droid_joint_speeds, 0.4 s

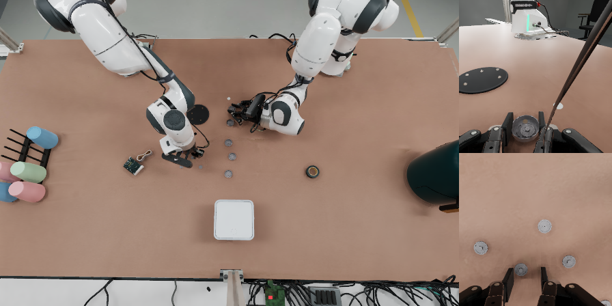R joints 22 35 13 -111 -13 145 64, 493 -166 17, -1 -2 -100, -33 -94 2, 38. L joints -43 42 1 -123 -96 111 164, 252 19 14, -46 -81 -35, -87 49 0, 36. Camera 855 22 1061, -33 -1 -94, -1 100 -1

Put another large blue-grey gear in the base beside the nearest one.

[0.00, 0.02, -0.01, 0.02, 0.01, 0.01, 0.00, 0.57, 0.00, 0.00, 0.00, 0.00, 0.00, 0.00, 0.00, 1.00]
